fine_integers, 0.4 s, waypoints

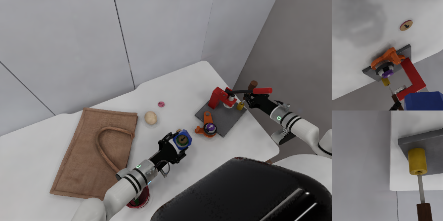R 351 -452 130, 93 -1 -36, 1 100 -1, 17. L 286 -78 175, 32 -89 -33, 90 16 41, 51. Camera 103 65 776, 45 -23 -86, -46 -89 0
35124,-45178,12983,42,19421,-157,1667,28646,-7809,17542,14489,12940,-5203,5092

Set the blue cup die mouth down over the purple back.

35130,-45279,11805,82,19398,-163,24,28644,-7814,17552,14488,12938,-5205,4092
